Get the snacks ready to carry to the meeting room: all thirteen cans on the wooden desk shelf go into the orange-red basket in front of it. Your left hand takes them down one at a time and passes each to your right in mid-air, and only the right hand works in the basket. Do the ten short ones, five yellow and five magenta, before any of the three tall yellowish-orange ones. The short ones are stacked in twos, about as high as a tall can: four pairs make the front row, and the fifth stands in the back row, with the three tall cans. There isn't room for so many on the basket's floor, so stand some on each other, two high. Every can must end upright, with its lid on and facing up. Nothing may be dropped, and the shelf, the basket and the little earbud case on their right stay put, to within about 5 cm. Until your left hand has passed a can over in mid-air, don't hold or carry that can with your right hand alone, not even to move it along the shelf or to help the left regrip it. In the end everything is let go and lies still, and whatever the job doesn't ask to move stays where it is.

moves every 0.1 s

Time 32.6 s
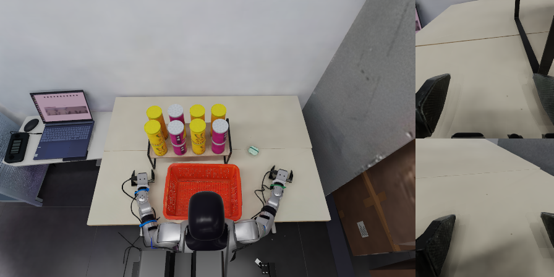C559 R600788378540526588592487462082e559764296 L413783372481528594597517515082e440768286

R499496499500498500500 L500495498501502500500
R497491499500496500500 L500490496501503499500
R494479498499492501500 L500478493503507498500
R493466498499488501500 L501469491504509497500
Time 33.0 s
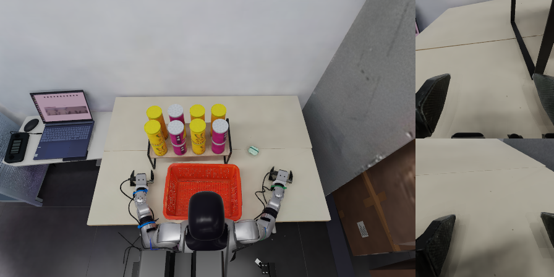C559 R598786377534530589594487468082e560764293 L413780371486527595598517509082e438767284

R490450498500484501500 L501461488505512496500
R488443498501481501500 L502456486506513495500
R485440496501480502500 L501453486506514495500
R485440495500480502500 L501453486506514495500
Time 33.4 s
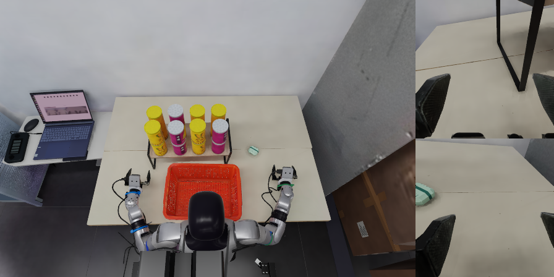C559 R594770374513533594599489491082e568758288 L413766366503522598599512494082e433763279

R483443494500480502500 L500455486505514494500
R482445494500480502500 L499458485505513494500
R479450493500480502500 L499459485504512494500
R478452493499480501500 L499460486504511494500
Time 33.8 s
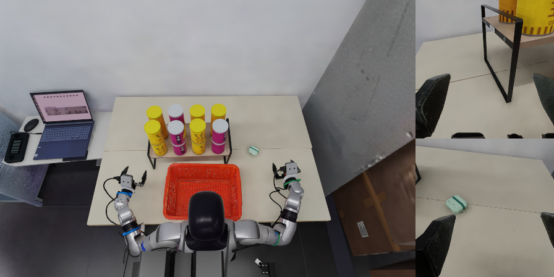C559 R586754372488536593598491516082e575749286 L413752362520517597598507479082e427758277

R475457492499480501500 L502460487504511494500
R473460492499480501500 L503461487504511494500
R470465492500480501500 L507462488503510494500
R468466492500481500500 L510462490503509494500
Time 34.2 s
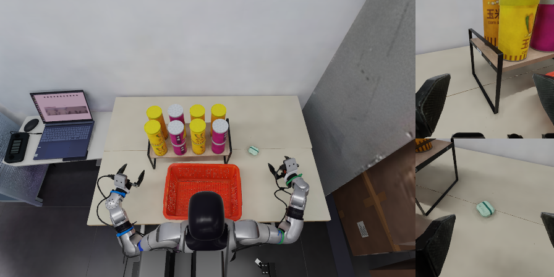C559 R576744368465540585592494540082e579741287 L416740358533512594594503467082e424753277

R465469492500481500500 L517464493503508495500
R463470492500480500500 L521465495502507495500
R475478495501487500500 L515476497502504496500
R474482495500487500500 L518478500502503497500
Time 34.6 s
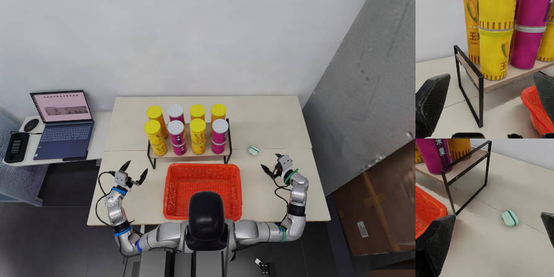C559 R564737365448541575581496558082e580736289 L422730357541508591591499459082e422750278

R469483495500485500500 L523479502502502497500
R475484496501488499500 L520482501
R473486495500488499500 L524485503500500498500
R469486494500486499500 L528485506
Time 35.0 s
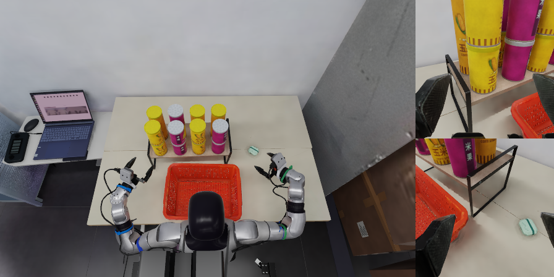C559 R554734363437543565571497570082e580733291 L430725359542506591591498458082e421750280

R472486496500487499500 L526488505500499498500
R472490495500487499500 L528492506499498498500
R469490495500487499500 L530493509499497498500
R471490495500488499500 L529494508
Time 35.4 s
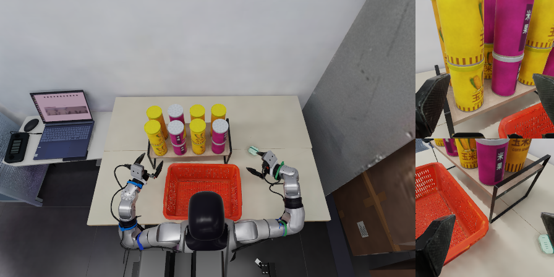C559 R543731360428545552558498582082e580730295 L441720362540505591592498460082e421750286

R472491495500488499500 L530497509498497499500
R472492496500488499500 L531497510498496499500
R471491496500488499500 L534496510499497499500
R482494497500493499500 L522501507498498499500
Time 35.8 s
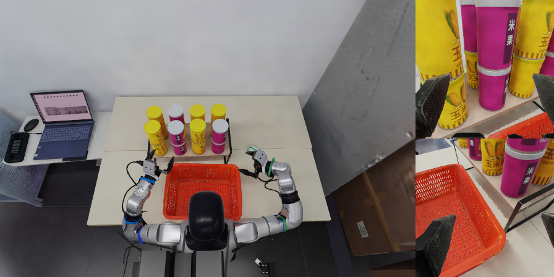C559 R533730358421547540545499589082e579727300 L452718365537504593593498463082e422749293

R487495498500495499500 L517502507498498499500
R489494499501495499500 L514500507498497499500
R488491499502495500500 L516497507
R490493499501496500500 L513499505
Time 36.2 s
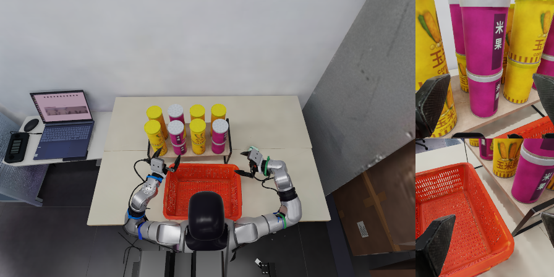C559 R528730357419549534538500592082e579726302 L458718367535505593594498465082e423748298

R491493500501496501500 L510499505499498499500
R493492501502497501500 L507499505
R495493501502498501500 L506498504
R496492501502499500500 L505499504
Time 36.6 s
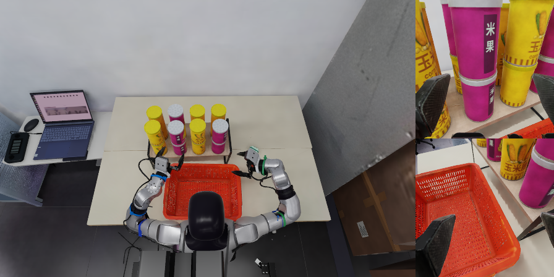C559 R525730356418549529534501594082e578726304 L462717368534506594594499466082e423747301

R495491501502498500500 L505498504499498498500
R495492501502498501500 L505498504
R498493502 L503498503
R501493503503501501500 L500499503
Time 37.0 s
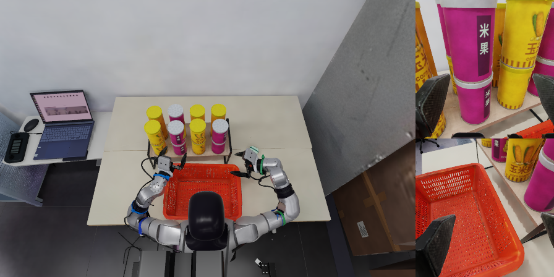C559 R523730355417550526531502595082e577726306 L464717368533506594594498467082e424747303

R502491503504501501500 L498498502
R502491503504501501500 L497498502
R502491503504501501500 L497497502
R502493503503501500500 L497497502
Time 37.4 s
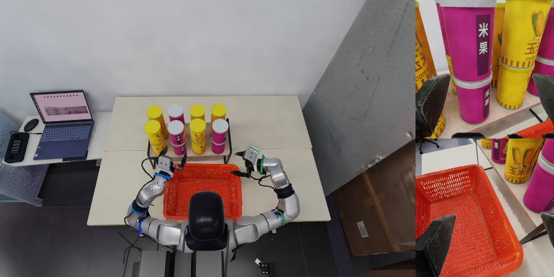C559 R523729355417549527531501595082e577726306 L464717368534506594594498466082e424747304

R501495502 L497498502
R501497502 L497499501
L498499501
hold
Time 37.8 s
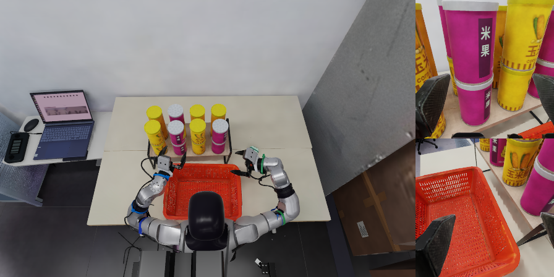C559 R523727356417548528532499595082e577725306 L464717369533505594594497467082e424747304

hold
hold
hold
L500500505500498501500
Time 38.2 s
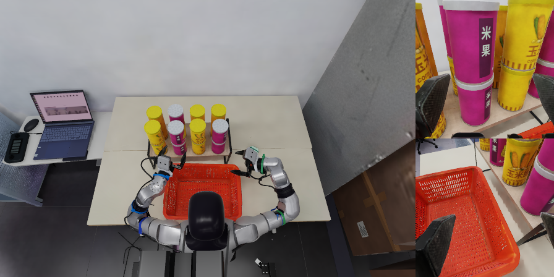C559 R523728356417548528532499595082e577725306 L464717369533506594594497467082e424747304

L500501510500496500500
L501501520500492500500
L500502529500488500500
L500503534500486501500
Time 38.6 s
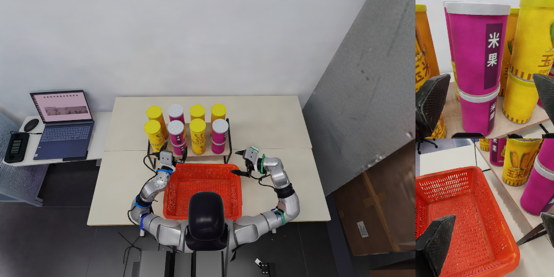C559 R523728356417548528532499595082e577725306 L464716376525505597597496476082e428747310

L499506536499484501500
L498505533500485502500
L499503530500487502500
L498502522500490502500
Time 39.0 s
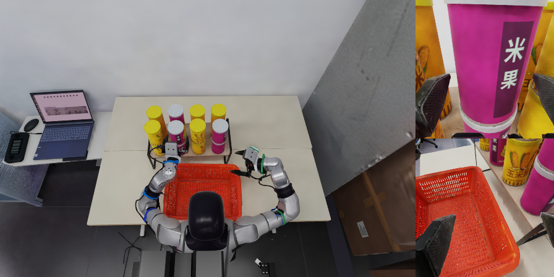C559 R523728356417548528532499595082e577725306 L464718387509506599600496491082e434746318

L499500515501493501500
L499499507501496501473
L500497503502498501473
L501495500502499501483
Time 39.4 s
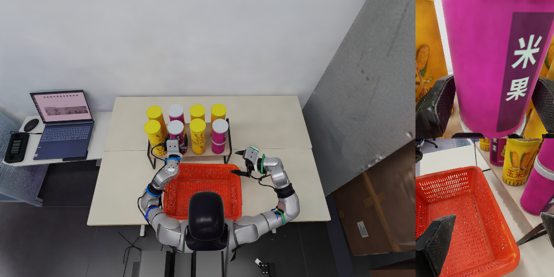C559 R523728356417549528532499595082e577725306 L464719389504507600600497496067e436746319

L501495500502500501488
L501495500502500500488
L501495500502500500488
R498500500 L501491499
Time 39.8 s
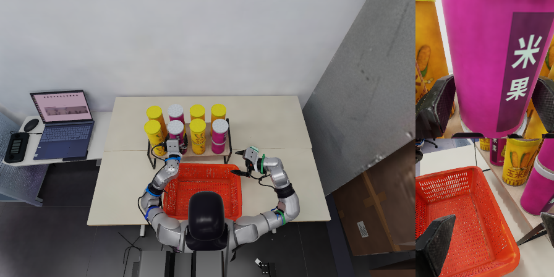C559 R523728356417549528532499595082e577725306 L464718390504506600600497497067e436746320

R495500500500499500500 L501487498
R492499500 L500488488500504500490
R491500500500498499500 L500491478499507500490
R488501499499497499500 L500494466500510500490
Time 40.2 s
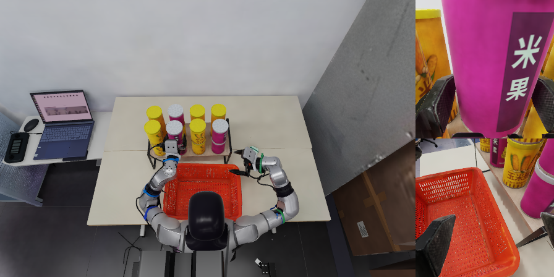C559 R521727356417549527531499595082e577725308 L463715385507505600600498493067e434745319

R485501499499496498500 L502497459500513500490
R488502499499496499500 L502498468500510500490
R484502499498496498500 L507500471501512499490
R480502500498495497500 L511507473500514499490
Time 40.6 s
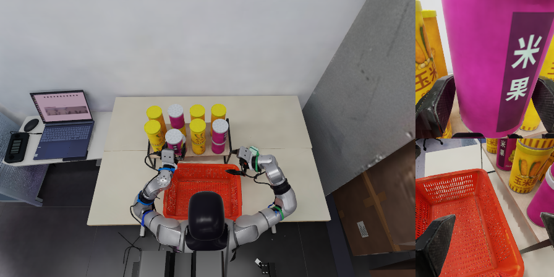C559 R516726356417550523526499597082e575724312 L464715375519506598598498481067e429746312

R473501500498494497500 L514515472500518500490
R473503500498493496500 L518516474501520500490
R471503501498493496500 L521520478501521500490
R470502501498493495500 L521522481502521500490
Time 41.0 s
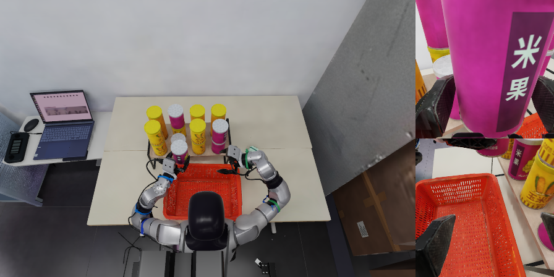C559 R507725355417553516517498599082e570723318 L469722367540508591592497460067e427751304

R473503502498494495500 L522522484502520500490
R477503502498495496500 L519520488502517500490
R481503502498496497500 L517517491502514500490
R488502501499498498500 L510512494501509500490
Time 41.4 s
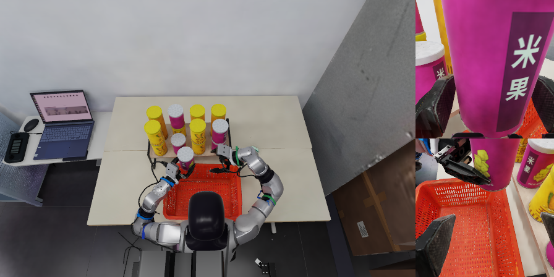C559 R498726355419557508510499600082e563721325 L477730363559506580580497441067e429757297

R490501501500498498500 L508511496500507500490
R490501500 L508510496499506500490
R489500500500497499500 L509512496499507500490
R491500500 L508511496499506500490
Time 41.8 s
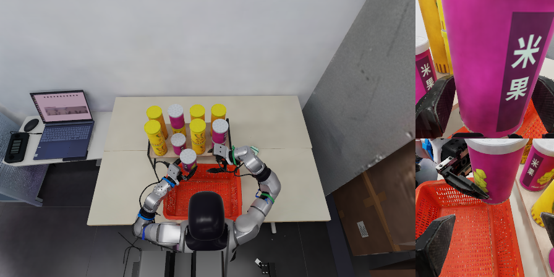C559 R495726355419559507508499600082e561720327 L479733362565506576576498435067e429758296

R492499501500498499500 L506510496499505500490
R491499500501498499500 L506509496499505499490
R492499500500498499500 L506508496499505499490
R492499500500498499500 L506508497500505499490e497499496
